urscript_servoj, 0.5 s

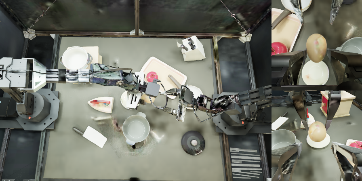R joints 4 -14 70 24 -38 -15, 27 -113 134, 18 92 -34, 98 -20 0, 53. L joints 7 15 6 -14 42 30, 41 -46 129, -10 -49 -87, -98 21 0, 39. Camera -186 -8 1001, 28 1 -96, 2 -100 0
servoj([0.0770, -0.2393, 1.2193, 0.4151, -0.6667, -0.2544]) # right
rq_move(6) # right
servoj([0.1162, 0.2609, 0.1006, -0.2361, 0.7405, 0.5208]) # left
rq_move(73) # left

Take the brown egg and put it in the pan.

servoj([0.0493, -0.1537, 1.1459, 0.3869, -0.6845, -0.2348]) # right
rq_move(0) # right
servoj([0.1162, 0.2609, 0.0980, -0.2361, 0.7414, 0.5185]) # left
rq_move(108) # left
